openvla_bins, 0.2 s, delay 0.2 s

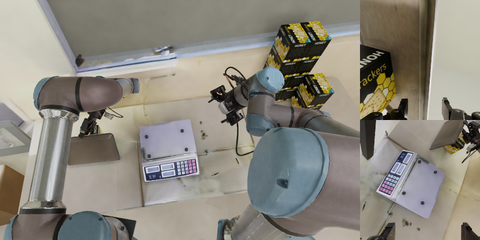R 145 -35 969, -38 27 89, -53 -85 3, 88. L -500 83 1258, -46 88 -11, 5 -9 -99, 50. Camera 1322, 0 -52 -85

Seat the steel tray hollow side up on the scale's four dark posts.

128 128 128 128 128 128 254 128 128 128 128 128 128 146
